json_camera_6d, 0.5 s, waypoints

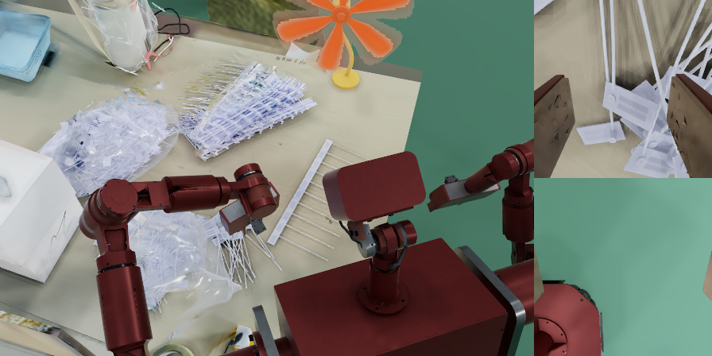R 474 67 1271, -9 33 94, 96 -21 17, 74. L -42 121 1240, -1 46 89, -84 48 -26, 40. Camera 1161, 0 -55 -84
{"right": {"position": [0.474, 0.067, 1.271], "rotation": [-0.251, -0.921, 0.299, 0.963, -0.207, 0.170], "gripper": 0.074}, "left": {"position": [-0.042, 0.121, 1.240], "rotation": [0.542, 0.751, -0.378, -0.840, 0.478, -0.256], "gripper": 0.040}}

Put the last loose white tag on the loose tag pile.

{"right": {"position": [0.474, 0.067, 1.271], "rotation": [-0.251, -0.921, 0.298, 0.963, -0.207, 0.170], "gripper": 0.074}, "left": {"position": [-0.033, 0.125, 1.243], "rotation": [0.554, 0.739, -0.385, -0.832, 0.468, -0.298], "gripper": 0.040}}
